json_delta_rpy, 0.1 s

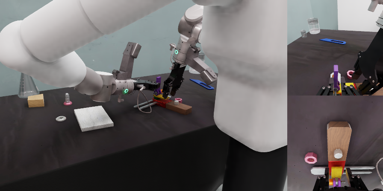R 425 -46 53, 32 11 -94, -31 95 0, 38. L 470 -14 82, 29 -94 -20, -95 -30 0, 17. Camera -321 454 366, 83 -44 -34, -46 -89 0

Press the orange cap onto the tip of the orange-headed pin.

{"right": {"position": {"x": -2.6, "y": -1.0, "z": 1.3}, "grip": 0.54}, "left": {"position": {"x": -0.9, "y": 1.4, "z": 2.2}, "grip": 0.22}}
